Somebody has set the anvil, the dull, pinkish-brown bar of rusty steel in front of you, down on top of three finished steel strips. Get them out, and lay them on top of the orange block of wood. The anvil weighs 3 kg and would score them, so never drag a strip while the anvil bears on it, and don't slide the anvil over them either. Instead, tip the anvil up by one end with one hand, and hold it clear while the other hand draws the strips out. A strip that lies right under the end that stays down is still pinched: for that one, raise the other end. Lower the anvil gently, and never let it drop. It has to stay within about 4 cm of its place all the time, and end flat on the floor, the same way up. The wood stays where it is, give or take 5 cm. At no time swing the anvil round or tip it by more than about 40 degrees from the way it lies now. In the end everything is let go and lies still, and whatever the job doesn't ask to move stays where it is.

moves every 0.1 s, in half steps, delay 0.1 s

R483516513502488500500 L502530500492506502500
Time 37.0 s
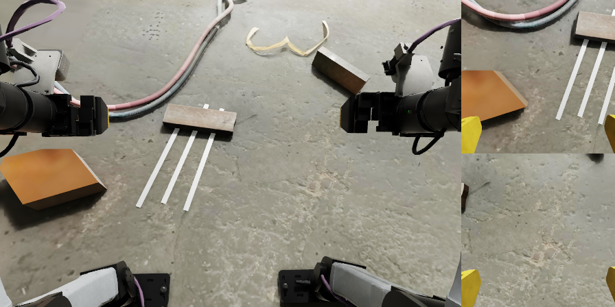C564 R566604319497588548600502502095 L428605315497589546600500506095

R465534524502476500500 L506560500486510501500
R459536528504472500500 L506568500484512501500
R452528534508468500500 L508570502482516503479
R452522540512466501500 L506568506484518505479
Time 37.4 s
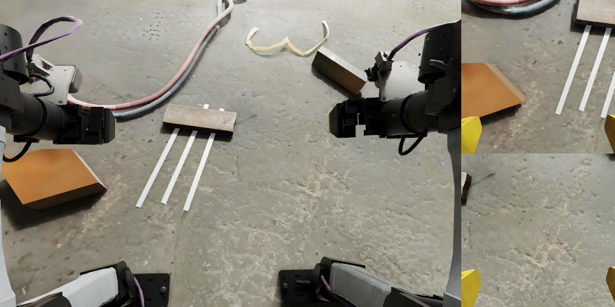C564 R562611322493589545599502512095 L429615314500593538600500502085

R448528542512464501500 L508582508480520507488
R456522534510470500500 L506570506484516505500
R456524536510470502500 L504570506484518505482
R454526540510468502500 L504570506484518505482
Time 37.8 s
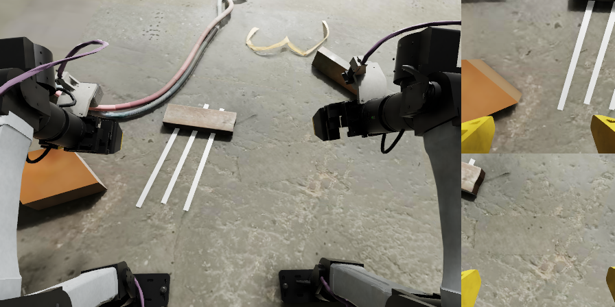C564 R556615326487588546597501525095 L431627315502596528600500494066

R448534542508464502500 L506584504480520505490
R454528536506468502500 L506570504482516505500
R454528536508468502500 L508570502482518505484
R452528536510466502500 L510570504484518505484
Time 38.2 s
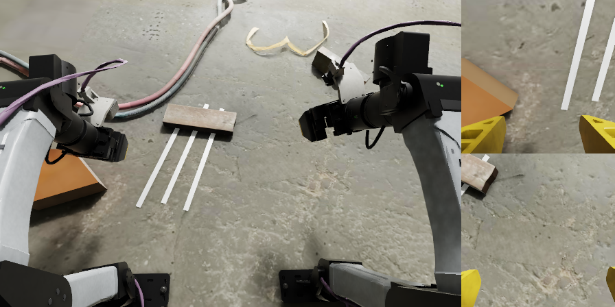C564 R550621330480587545592501539095 L432639316502598519599500486049

R444534538508462502500 L512584501478520505491
R453528532508468502500 L510570498480516505500
R452528534508468502500 L516568501482516505500
R450530534508466502500 L522568499482516505500
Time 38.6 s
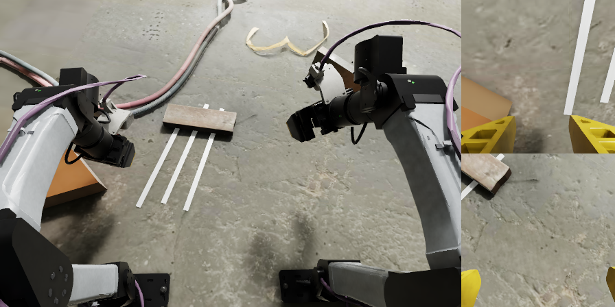C564 R544627334474587543586500551095 L434651316502600509598500478040

R442536537508462504500 L530580497478518505500
R453530530506468504500 L522566495480514503500
R447534532506464504500 L522552495488510503500
R440538535508460504500 L524540495494504502500
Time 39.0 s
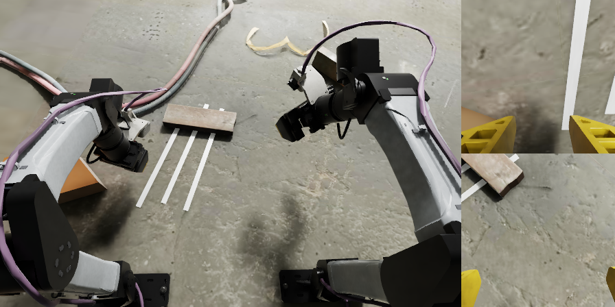C564 R539633339468586540578500563095 L439662317501600501596499471040

R438538535508460504500 L526534493
R436542537508458504500 L516526491
R434542539510454504500 L506514492
R438534537510458504500 L500508490
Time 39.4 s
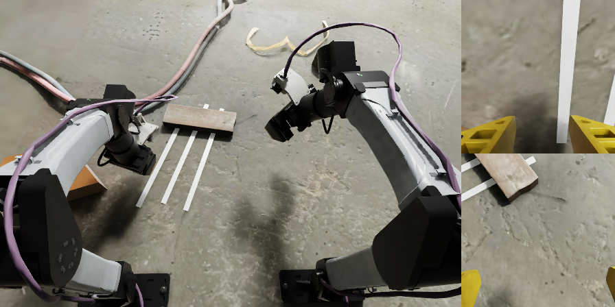C564 R531641344461586533565499576095 L442665317501600502595499469040

R434532541510456504500 L501506488494498502500
R432528545512454507500 L501506486492500502500
R436520543512458507500 L501506486492500502500
R432530539510456506500 L501506486492500502500
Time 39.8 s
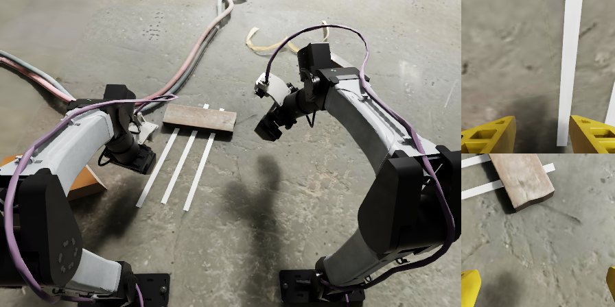C564 R523649350456586527549498587095 L442666318501600502595500469040

R430536535510454506500 L499504486494500502500
R437532531510458506500 L499502488
R439536525508458506500 L498502492
R445532520506462506500
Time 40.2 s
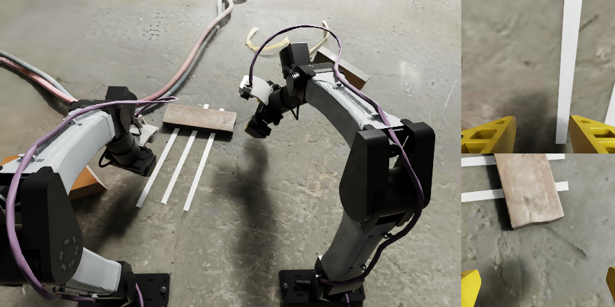C564 R516657355451585520532496595095 L442666316500600499595500470040

R447528518506464508500
R452526510504468508500
R462516504502476506500
R466512502502482506500
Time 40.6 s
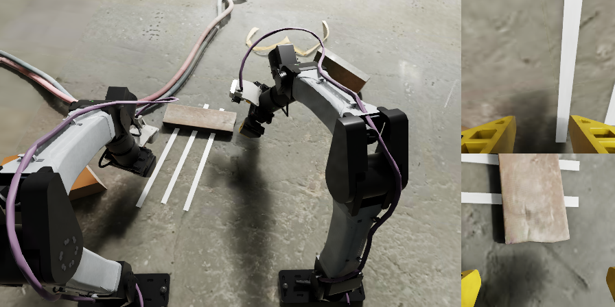C564 R511662358449584515519494598095 L442666316500600499595500470040

R470510501500488506500
R470512499500490506500
R470514501500492506500
R470514501500492506500
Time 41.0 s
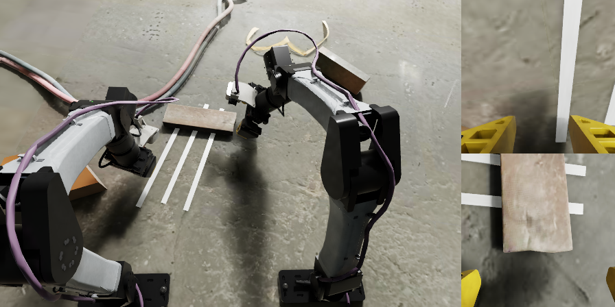C564 R508664358448584514516493598095 L442667316500600499595500470040

R472516501498492506500
R474518499498492506500
R478514499496494506500
R480506499498494506500
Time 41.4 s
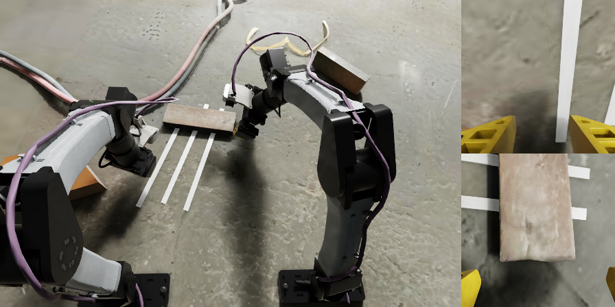C564 R507666359448584514515493599095 L442667316500600499595500470040

R482502497498494506500
R482500497498494506500
R482500497498494506500
R482500497498494506500
R484500495498496506500
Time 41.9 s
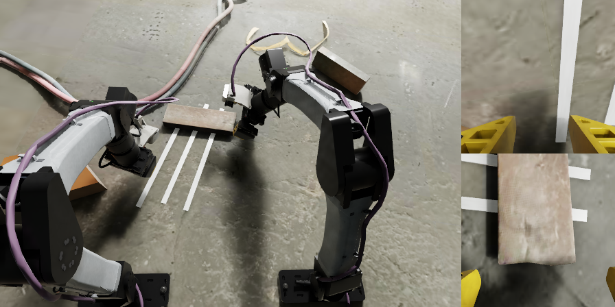C564 R506666359447584513514493599095 L442667316500600499595500470040

R490500496
R494500498
R498500498
hold
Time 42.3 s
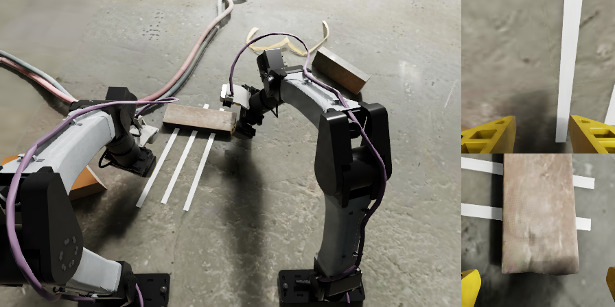C564 R504666359445583512513494599095 L442667316500600499595500470040

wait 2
R488504501
R476506505
R466510506
R463514510
R477518511
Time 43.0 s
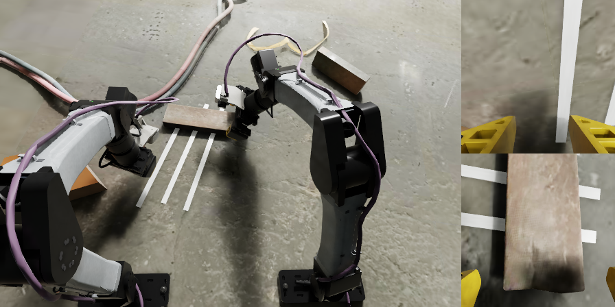C564 R499668358444582510511495599095 L442667316500600499595500470040

R491522512
R501526512502506498500
R506528510502506498500
R508538506
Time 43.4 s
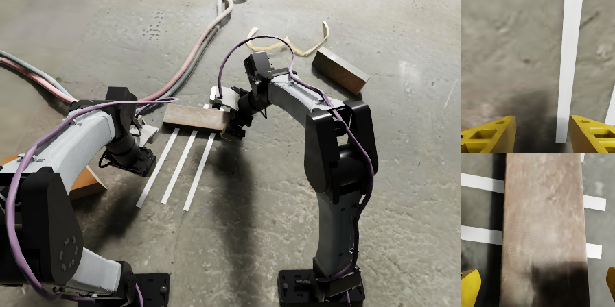C564 R497670360444582511511494599095 L442667316500600499595500470040

R510548500498504496500
R510542498498504496500
R510530500498504496500
R510516500
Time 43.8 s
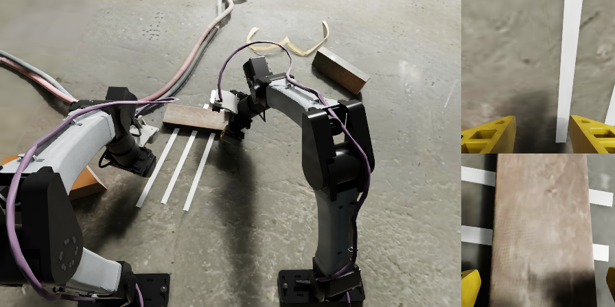C564 R497674359444582511511495599095 L442667316500600499595500470040

R508512502
R510512500
R510512500
R510510498498504496460
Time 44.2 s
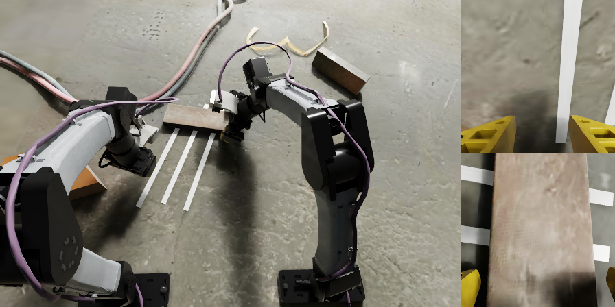C564 R497674360444582511511494599095 L442666316500600499595500470040

R508506498498504496460
R508502500500504498475
R506502500500502498482
R506502500500502498482
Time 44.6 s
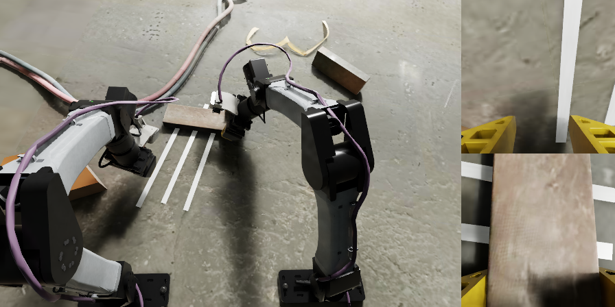C564 R497675360444582511511494599071 L442666316500600499595500470040

R506502500500502498482
R504486510504502500490
R501470518508502502490
R501472518508502502490
R499472516508502502490
R499472516508502502490
R497472516508500502490
R497472516508500502490
R497472516508500502490
R497472514508500502490
R497472514508500502490
R497472514508500502490
R497474514508500502490
R497474514508500502490
R497474514508500504490
R497474514508500504490
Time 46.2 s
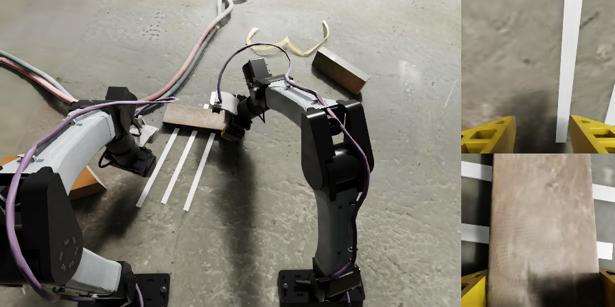C564 R497675360445583511512494599071 L442666316500600499595500470040

R497476514508500504490
R497476514508500504490
R497476512508500504490
R497468512506500498490
R496460510504500492490
R496454510503500486490
R496452510503500484490
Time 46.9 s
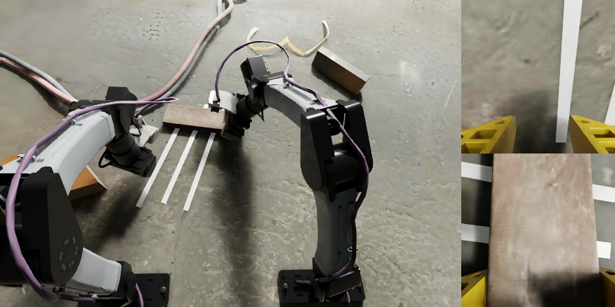C564 R497673359450586511512494599071 L442666316500600499595500470040

R494452508503500484490
R492454508503500484490
R490456508501500484490 L512514497
R488458507501500484490 L524526493
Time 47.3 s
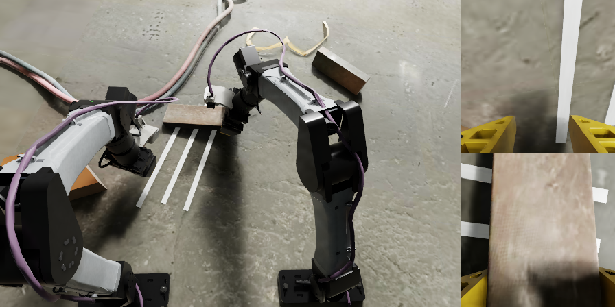C564 R497668359460591510511495599071 L442667316500600499595500469040

R486460507501500484490 L530540491
R486462505501500484490 L530540497500500500500
R488468503501500488490 L520530505
R486470501501500488490 L512530509
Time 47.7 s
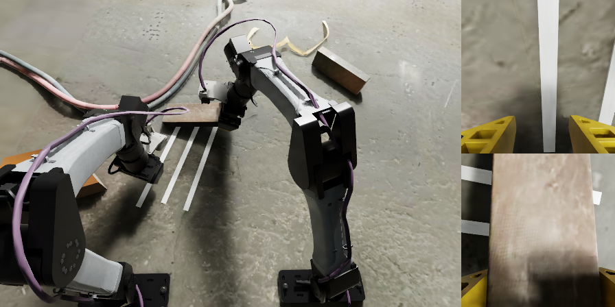C564 R496664360468595508510495599071 L447671314500600499594500467040

R486472501500500490490 L508534506
R486474501500500490490 L506538500
R488478499502500492490 L506534500
R488482497 L504532500
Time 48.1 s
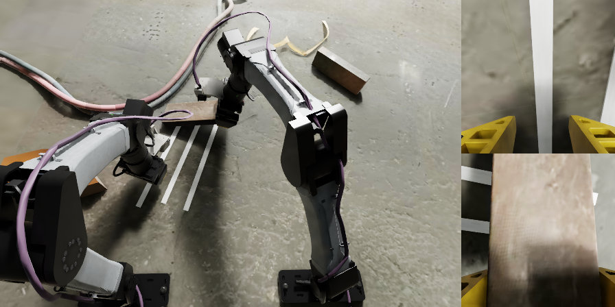C564 R495661360474596507509495599071 L448675314500600500595500467040

R490486500 L502530502
R490486500 L500532500
R490486500 L500534500
R490488500 L500528500
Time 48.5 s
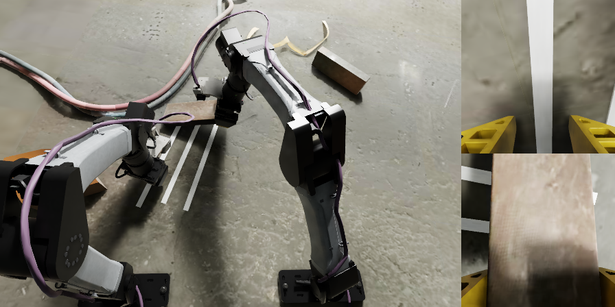C564 R495661360474596507509495599071 L448677314500600501595500468040

R492488500 L500522500
R494490502 L500516498
R494490504 L500514498
R496492504 L500514496
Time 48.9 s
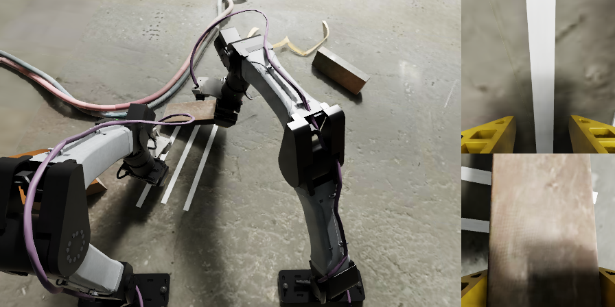C564 R495660360476597507510495599071 L448678315500600501595500468040

R496492504 L500514496
R496494504 L500514496
R496494504 L500514496
R496494504 L500514496
R496494504 L500514496
R496494504 L500514496
R496494504 L500514496
R496494504 L500514496
R496494504 L500514496
R496494504 L500510496496498500460
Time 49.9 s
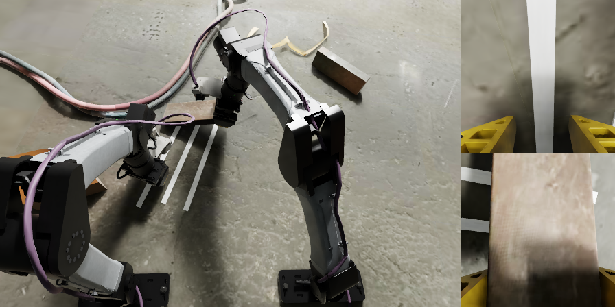C564 R495660360476597507510495599071 L448678315500600501595500468040

R496494504 L500508496496498500460
R496494504 L498508494496500500482
R496494504 L498506494496500500488
R496494504 L498506494496500502488
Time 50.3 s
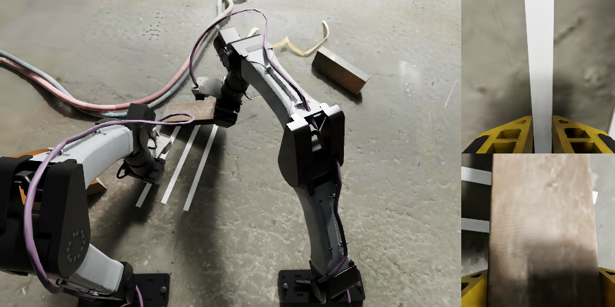C564 R495660360476597507510495599071 L448678315501600501595500468014

R496494504 L498506494496500502488
R496494504 L498494494494500502490
R496496504 L498484492490500502490
R496496504 L495484478490500502490
R496496504 L492484464490500502490
R496496502 L487488435492500502490
R496496502 L480488407492500502490
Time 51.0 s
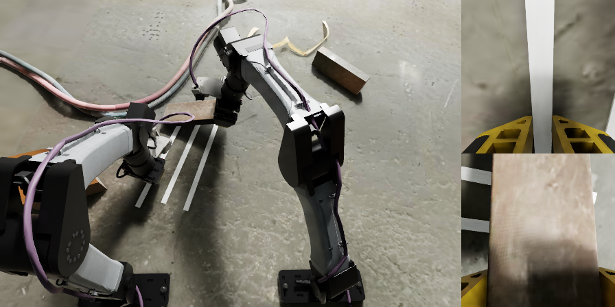C564 R495660360476597508510495599071 L448677313501600499595499468014

R496496502 L484488421494500502490
R498496502 L481488425
R498496502 L479492427
R498496502 L481492437
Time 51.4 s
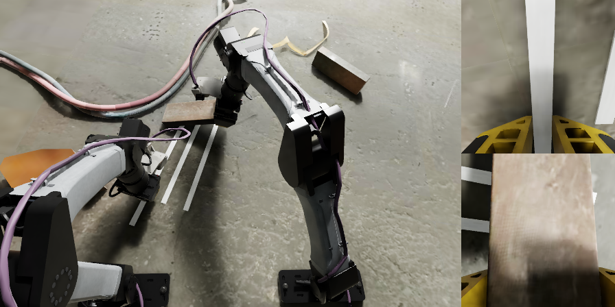C564 R495660360476597508510495599071 L446677299500600497595499469014

R498496502 L479490433
R498496502 L479490433
R498496502 L483492441
R496496502 L470466451
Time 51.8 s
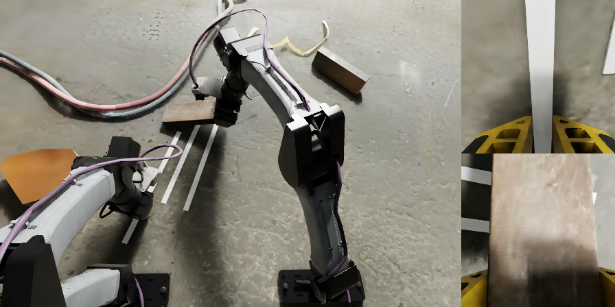C564 R495660360476597508510494599071 L443677288500600497595499470014

R496496502 L458444464500500502490
R498496502 L445418481500494500490
R498496502 L442398497502494500490
R498496502 L433394515502492500490
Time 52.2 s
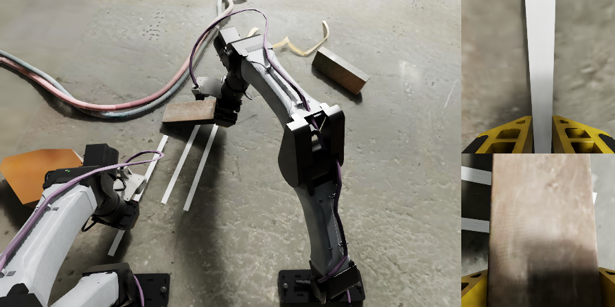C564 R495660360476597508510494599071 L435668285500600498597499476014

R496496502 L425400515502490500490
R498496502 L420426504498492498490
R498496502 L418450498496494498490
R498496502 L424466497496496498490
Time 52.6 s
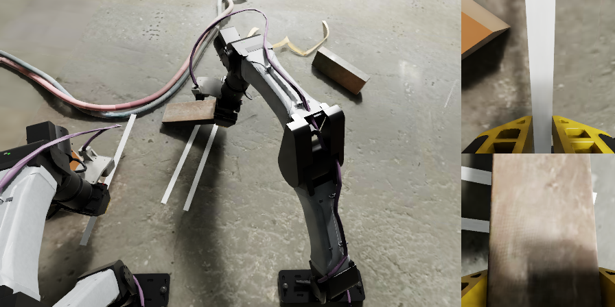C564 R495660360476597508510494599071 L421656288499600500599501486014

R498496502 L422474500498498498490
R498496502 L418478506502498500490
R498496502 L409482510502496500490
R498496502 L436486509
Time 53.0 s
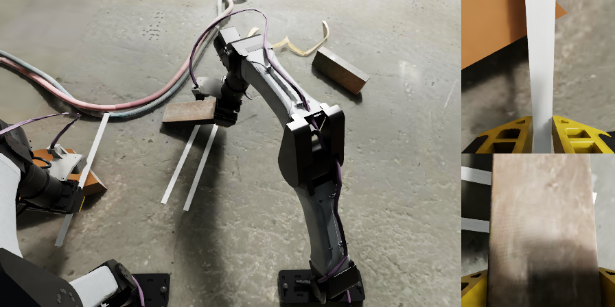C564 R495660360476597508510494599071 L409654288501600497600499493014

R498498502 L433486513504500502490
R498496502 L425486513506498502490
R496496502 L407486514506494502490
R498496502 L427486511506496502490
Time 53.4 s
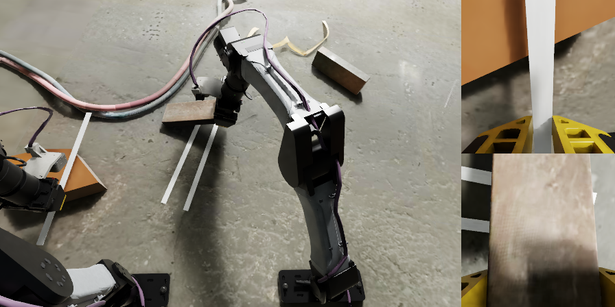C564 R495660360476597508510495599071 L398654288502600497600498497014

L429488513506498504490
L425488513506498504490
L411490512506494502490
R498498502 L432492509504496502490
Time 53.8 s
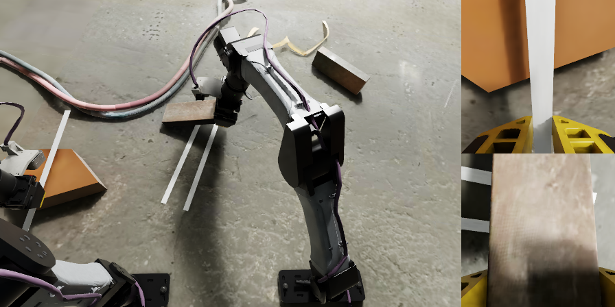C564 R495660360476597508510495599071 L386655290502600497600498501014

L446498508
L456502508504502502490
L452506508
L452506508506500504490
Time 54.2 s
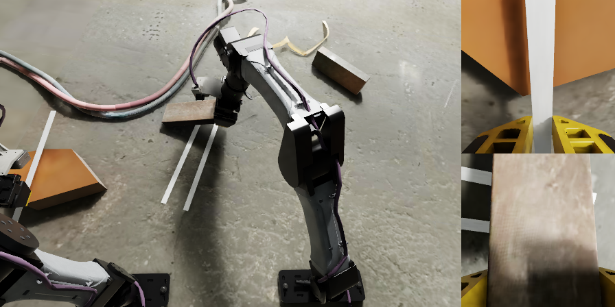C564 R495660360476597508510495599071 L380657290502600497600498503014

L462500508506500504490
L472500509506502504490
L478502509506502504490
L482506507506502504490
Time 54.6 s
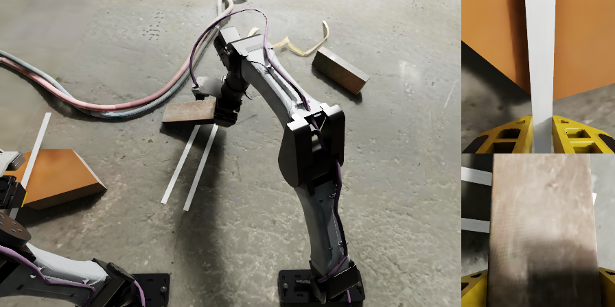C564 R495660360475597508510495599071 L377659290502600497600498503014

L486508505
L490514504
L494518500
L494514500
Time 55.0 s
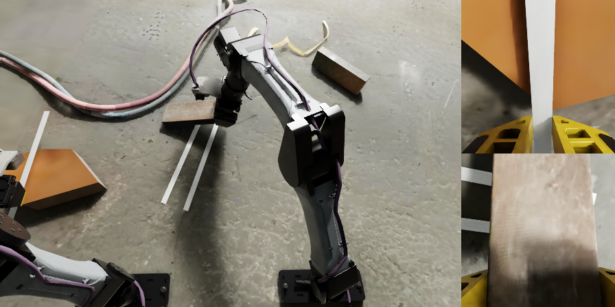C564 R495660360475597508510495599071 L376660291500600499600500503014

L494510500
L494504500
L496502498
L496502498
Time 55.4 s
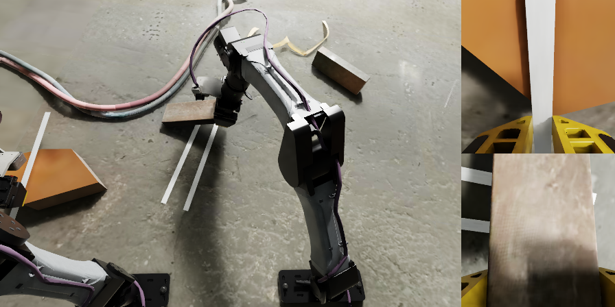C564 R495660360475597508510495599071 L375661291499600499600501503014

L496502498
L498502498
hold
hold
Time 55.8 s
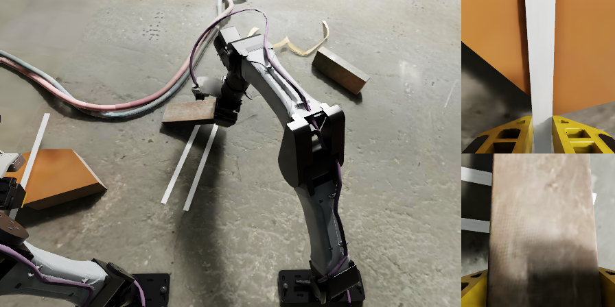C564 R495660360475597508510495599071 L375662290500600499600500503014

hold
hold
L500498502500500498514
L500500502500498500514
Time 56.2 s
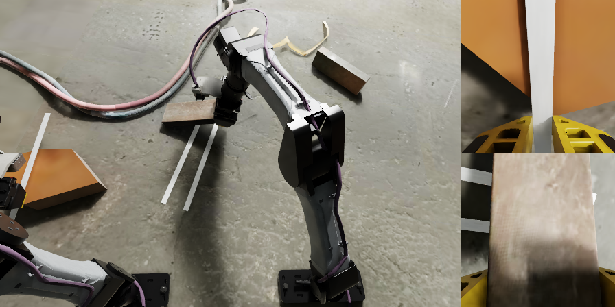C564 R495660360475597508509495599071 L375662291500600499600500502015

L500498502500498500512
hold
hold
hold
